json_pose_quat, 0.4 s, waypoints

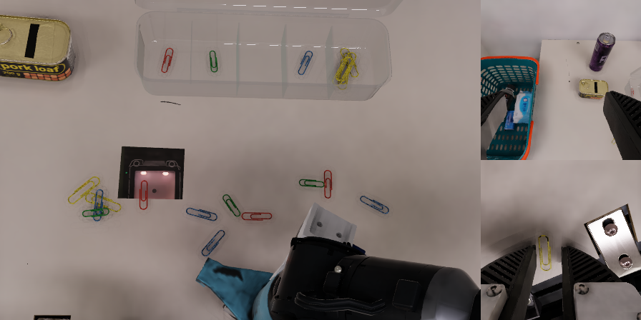R 73 -87 13, 2 5 -100, -48 -88 -6, 23. L 213 290 338, 80 0 -60, 1 -100 2, 94. Camera 7 -11 699, 34 -7 -94, -1 -100 7
{"right": {"position": [0.073, -0.087, 0.013], "rotation": [0.028, -0.969, 0.246, -0.003], "gripper": 0.023}, "left": {"position": [0.213, 0.290, 0.338], "rotation": [0.008, 0.894, 0.011, 0.447], "gripper": 0.094}}

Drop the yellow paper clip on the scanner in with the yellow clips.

{"right": {"position": [0.076, -0.085, 0.006], "rotation": [0.035, -0.969, 0.244, -0.005], "gripper": 0.012}}
